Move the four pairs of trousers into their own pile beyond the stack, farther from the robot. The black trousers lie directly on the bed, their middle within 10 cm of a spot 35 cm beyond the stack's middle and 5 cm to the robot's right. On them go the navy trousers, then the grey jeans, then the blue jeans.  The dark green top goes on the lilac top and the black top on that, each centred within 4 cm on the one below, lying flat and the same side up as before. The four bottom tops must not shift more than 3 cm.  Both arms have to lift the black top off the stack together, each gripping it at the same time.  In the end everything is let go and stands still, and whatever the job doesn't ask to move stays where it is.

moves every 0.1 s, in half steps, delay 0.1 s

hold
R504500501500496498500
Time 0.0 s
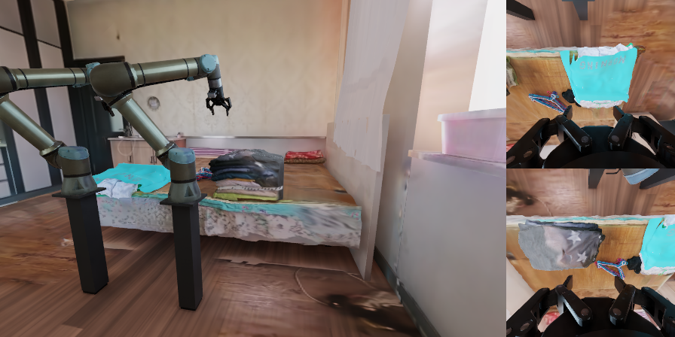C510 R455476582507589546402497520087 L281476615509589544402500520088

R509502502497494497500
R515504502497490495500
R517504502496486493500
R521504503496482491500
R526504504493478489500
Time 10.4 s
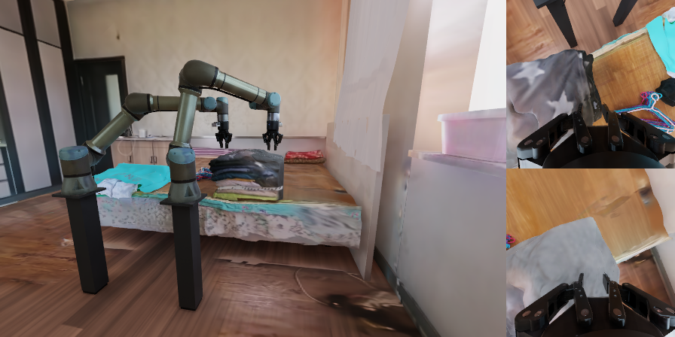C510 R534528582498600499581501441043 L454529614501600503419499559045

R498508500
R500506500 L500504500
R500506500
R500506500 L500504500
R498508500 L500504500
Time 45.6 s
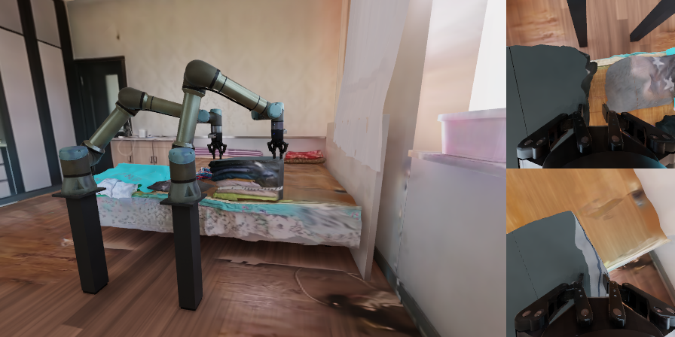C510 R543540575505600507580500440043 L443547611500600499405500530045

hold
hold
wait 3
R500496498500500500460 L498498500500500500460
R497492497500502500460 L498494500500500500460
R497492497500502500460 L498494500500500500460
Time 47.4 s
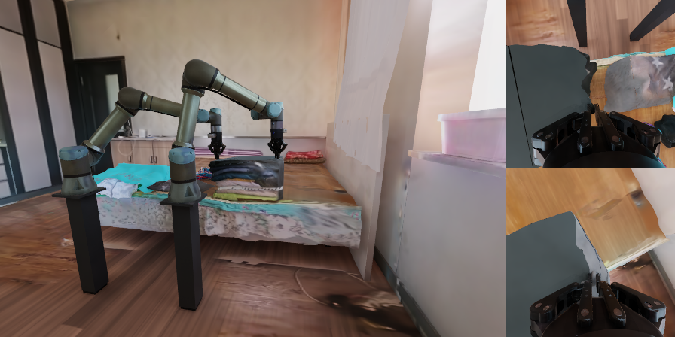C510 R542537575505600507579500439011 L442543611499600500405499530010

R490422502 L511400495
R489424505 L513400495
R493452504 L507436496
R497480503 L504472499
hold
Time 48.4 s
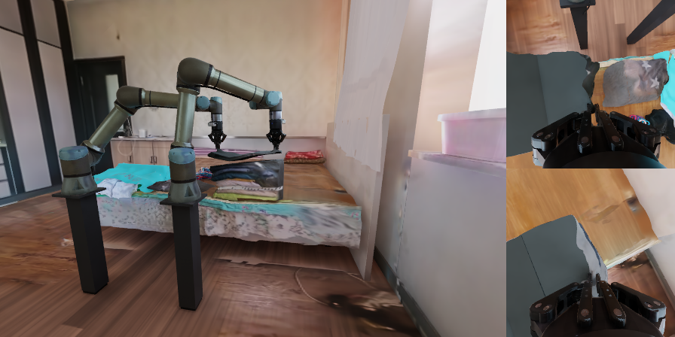C510 R538525576505600507579500439011 L443528610499600500405499530011

R469504508 L467498506
R469502508 L467498508
R469504508 L467498508500498500490
R469502508500500498490 L467498506
R469504508 L467500506
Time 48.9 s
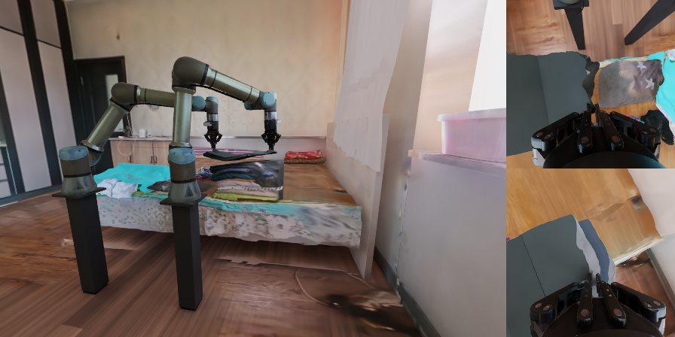C510 R531526578506600506580499440011 L435528611499600500404499529011

R469502508499500496490 L467500508
R469502508 L467498508
R469502508499498496490 L467498506
R469504508 L467498506
R467504508 L467500506
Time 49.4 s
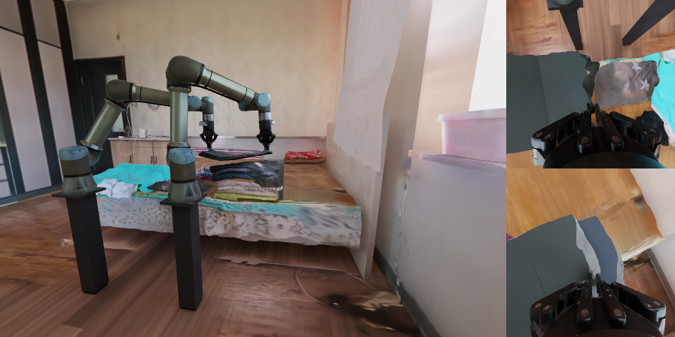C510 R524527579508599506580496441010 L428528613499600500404499529011

R467502508 L467498508500498500490
R469502508498500499490 L467500508
R469502508 L469498508
R469504508499498496490 L467500506
R469504508 L467498506
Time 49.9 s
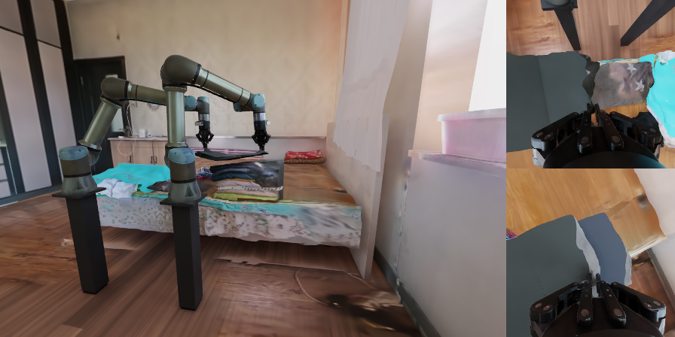C510 R517527581509599505580495441011 L420527614499600500404499528011

R469504508 L467500506
R468502506498500499490 L467498508
R468502506 L467500508500498500490
R469502508 L467498506
R469504508500498498490 L467500506
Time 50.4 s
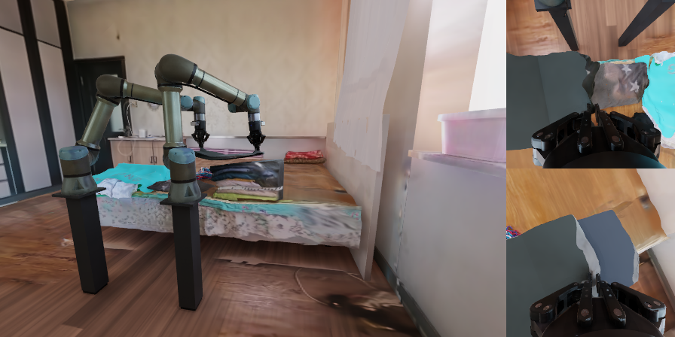C510 R510528583511599504581494441011 L413527615499600500404499528011

R469504508 L467498506
R481502505 L479500505
R481502505500500498490 L479500505
R477502506 L475500506
R469502508497500497490 L467500508
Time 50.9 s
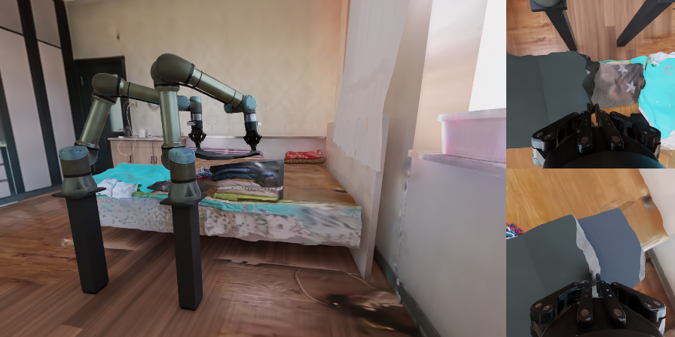C510 R504529585512599504581492442011 L407527616499600500404499527011

R469502508 L467498508500498500490
R469504508 L467500506
R468504506500498498490 L467500506
R468504506 L467500506
R469502508 L467500508
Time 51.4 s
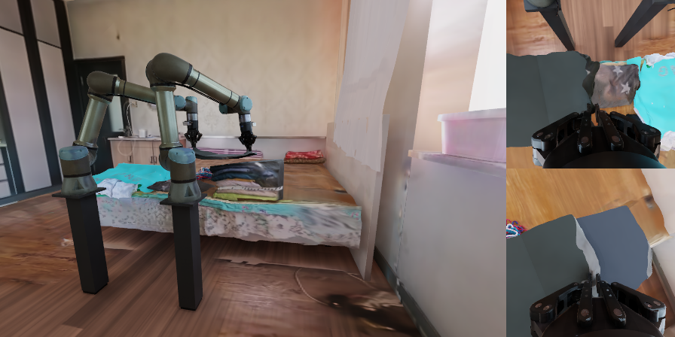C510 R496529587514599503581490443011 L399526618499600500404499527011

R481502505 L479498505
R481502505500500498490 L479500505
R476504504 L474500504
R469504508 L467500506498498500490
R469502508500500498490 L467500506
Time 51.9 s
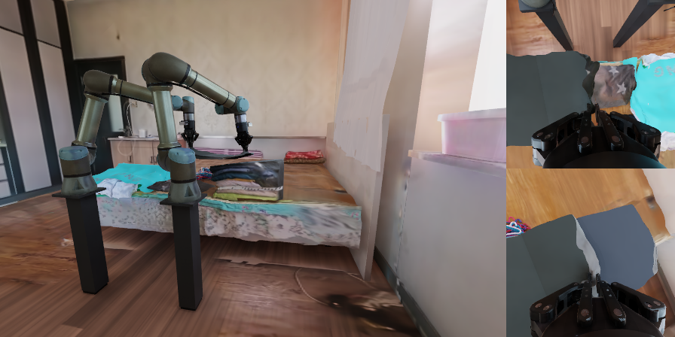C510 R491530588515599503581489443011 L394526619499600500404500526011

R469502508497498497490 L467500506
R469502508 L465500507
R469504508 L467498506
R468504506 L467500506
R468504506500500498490 L467500506
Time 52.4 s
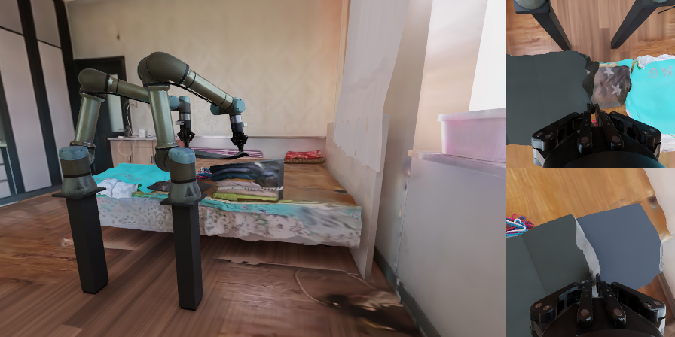C510 R484530590516599502582487444010 L387526620499600499403500526011

R468504506 L467500508500498500490
R469504508499500496490 L467500508
R469502508 L467500506
R469502508499498496490 L467500506
R469502508 L467500506
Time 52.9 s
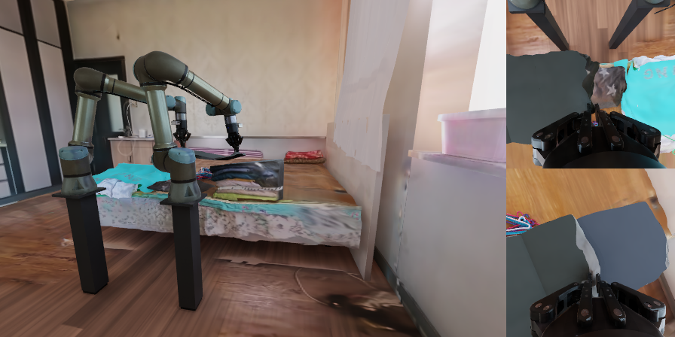C510 R476531592519598501582485444010 L379526621499600499403500525011

R468504506 L467500506
R470504505498500499490 L467500506
R470504505 L467500506500498500490
R469504508 L467500506
R469504508500500498490 L467498506
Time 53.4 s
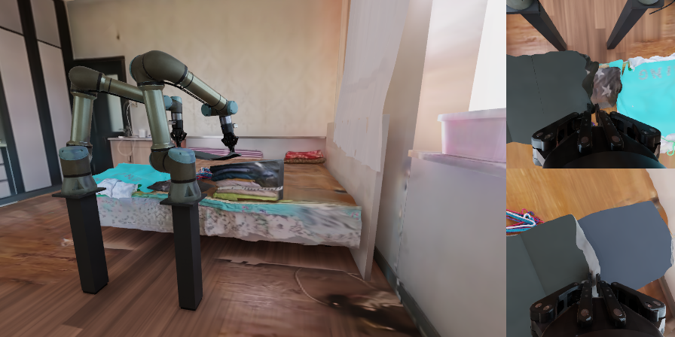C510 R469532594520598501582484445010 L372525622499600499403500524011

R469504508 L467500506
R471504507499498496490 L467500506
R471502507 L465500507
R469504508 L467500506
R468504506498500499490 L467500506
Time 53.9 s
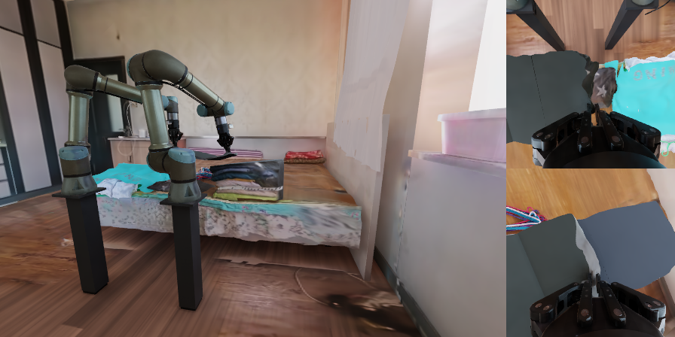C510 R462532596522598500582482446010 L365525624500600499403500524011

R468504506 L467500506500498500490
R471504507 L465500507
R471504507500498498490 L467500506
R469504508 L467500506
R469504508497498497490 L467500506
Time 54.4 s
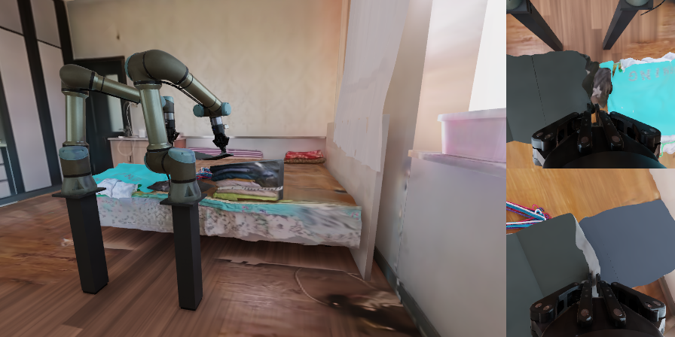C510 R454533597523597500582480446011 L357525625500600499403500524011

R469504508 L467500506
R471504507 L467500506
R471504507500500498490 L467500506500498500490
R481502505 L477502506
R481502507 L479502505
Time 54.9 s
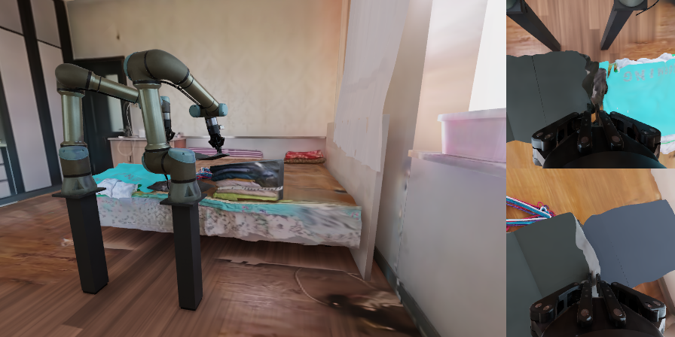C510 R448534599524597499582479447011 L351524626500600499403500523011

R479502507500500498490 L474502504
R471504509 L467502506
R471504507497498497490 L467502506
R471504507 L467502506
R469506508 L466502504500498500490
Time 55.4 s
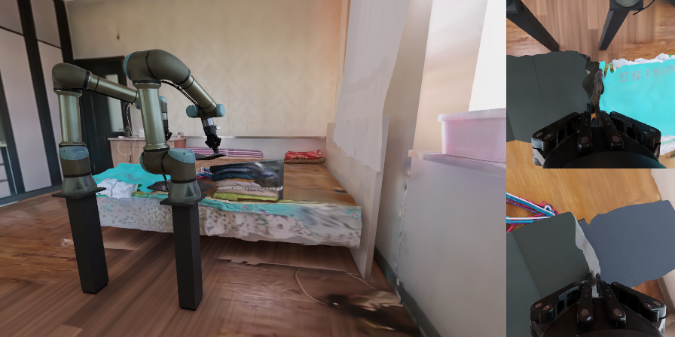C510 R441534601526597498582477448011 L344525628500600499403500523011

R469506508 L467500506
R469504508500500498490 L468502506
R473508507 L468506506
R473514507499500496490 L470512505
R475518508 L470514505
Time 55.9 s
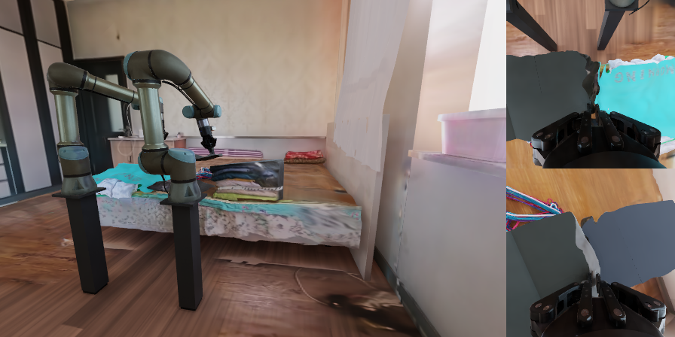C510 R435536602527596498582476448011 L337525629500600499402500522011

R475518506 L470514505
R475518506498498499490 L470514505
R475518506 L470514505500498502490
R473520507 L472514505
R475518508 L472514505
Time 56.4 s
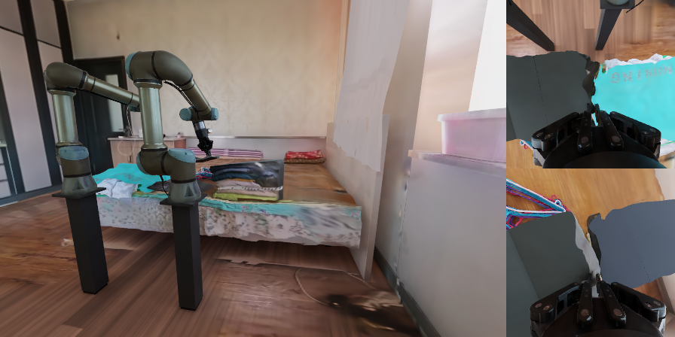C510 R429540604528596497582474449011 L331528630499600499402499521011

R481522505500500498490 L478518503
R486526503 L482524502
R488530503 L486528503
R488532503 L484530504
R488532503 L486530503
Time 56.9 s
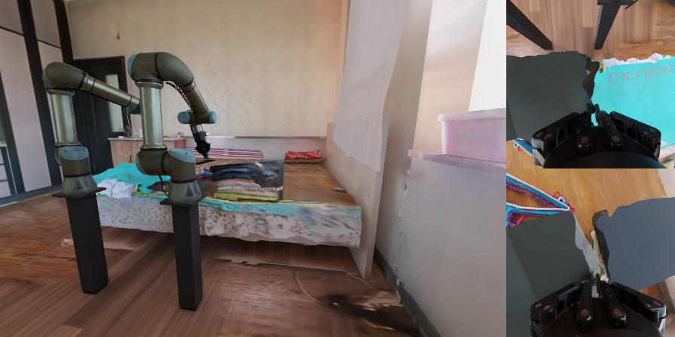C510 R425546605529596497582474449011 L328533631499600500402500521011

R488532501498500499490 L486528501
R488532503 L486530501
R490532502 L486528501
R494532501 L490530502
R498532499 L494530501
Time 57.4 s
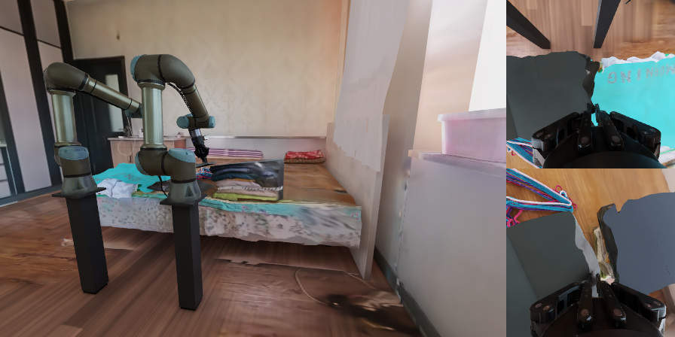C510 R423552606530595497582473449011 L325539631499600500402500521011

R500534498 L496532501
R500534498 L496532499
R498536500 L496532499
R498534500 L496532501
R500534500 L496532501
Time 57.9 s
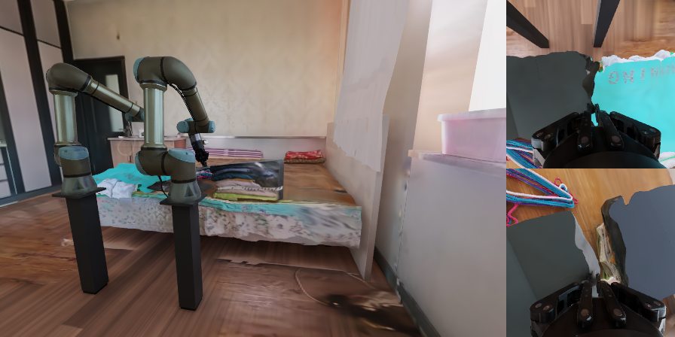C510 R422560606530595497582473449011 L325545631499600500402500521011

R500534498 L496534501
R500534498 L498534499
R500534498 L498532500
R500534498 L498532499
R500536498 L498532500
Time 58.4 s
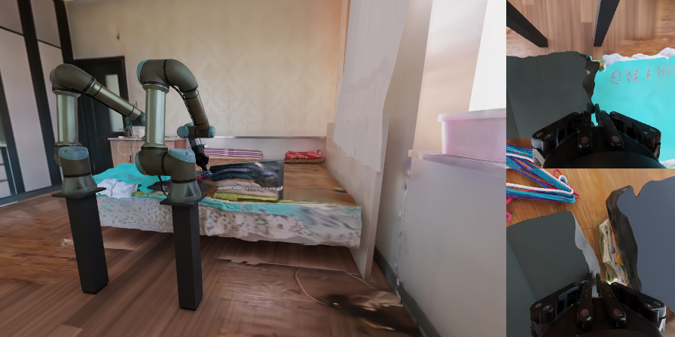C510 R422568606530595497582473449011 L325553631499600500402500521011

R502536500 L498532499
R502534500 L498532500
R501534498 L498532499
R501534498 L498532499
R501524498 L498522499
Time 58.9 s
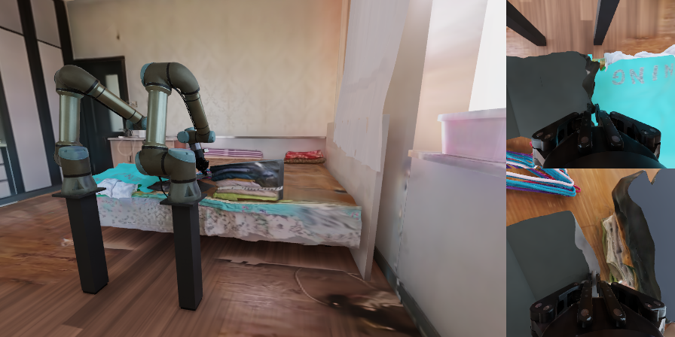C510 R422575606530595497582473449010 L324559631499600500402500521011

R502520500 L498520500
R502520500 L498520500
R503526497 L496524499
R503522497 L496522499
R503520497 L496520499
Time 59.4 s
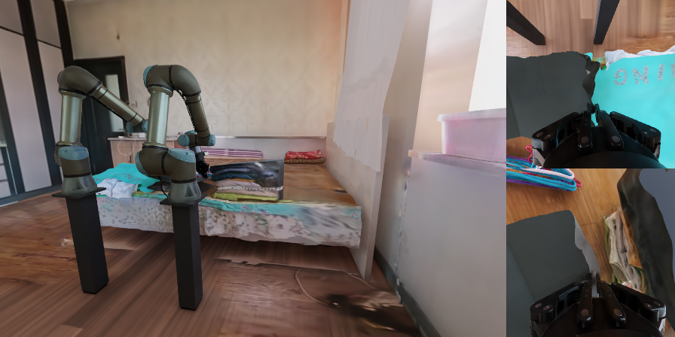C510 R422580606530595497582473449010 L324563631499600500402499521011

R504518499 L496520501
R503518497 L496518499
R503516497 L496516499
R501516498 L498514499
R501514498 L498514500
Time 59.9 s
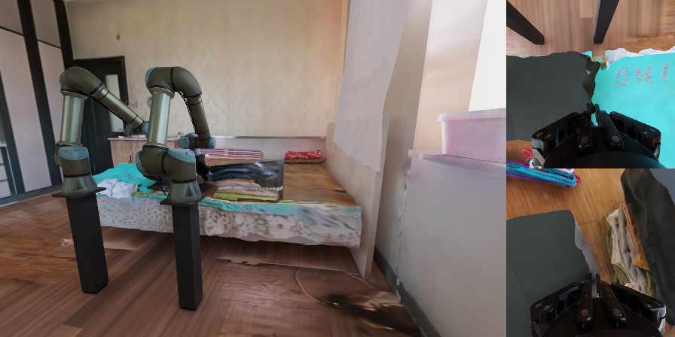C510 R423583606530595497582473449010 L324566631499600500402499521011

R501512498 L498512500
R501510498 L496512499
R501510498 L496510499
R501510498 L496510499
R501510498 L498510499
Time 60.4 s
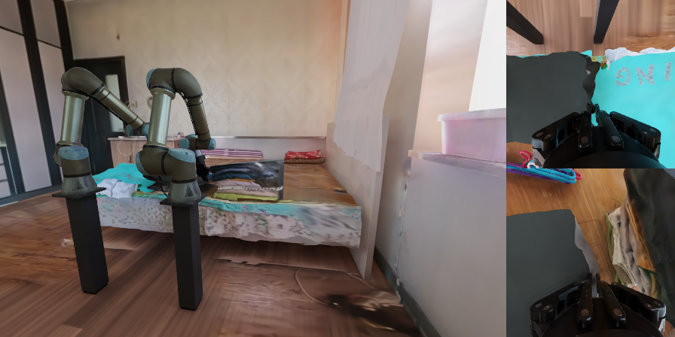C510 R423585606530595497582473449010 L324567631499600500402499521011

R502510500 L498510499
R502508500 L498510499
R502508500 L498508500
R502506500 L498508500
R501508498 L498508499
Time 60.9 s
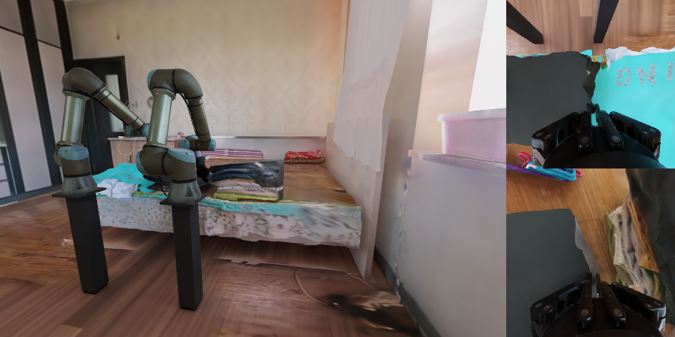C510 R423586606530595497582473449010 L324569631499600500402499521011

R501508498 L498508499
R501508498 L498508499
R501508498 L498508500
R501508498 L498508500
R501508498 L498508499
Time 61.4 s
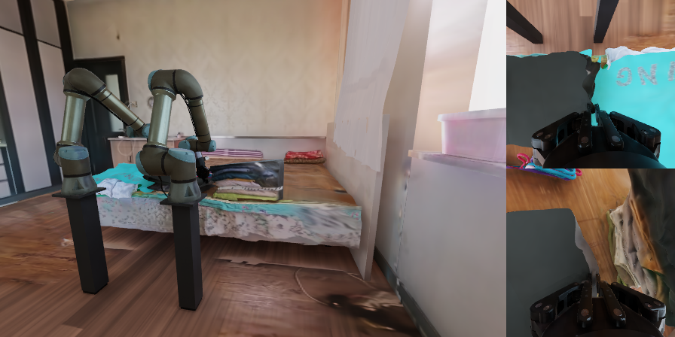C510 R423588606530595497582473449010 L324570631499600500402499521011

R500506498 L498506499
L498506499
L498504499
L498504499
hold
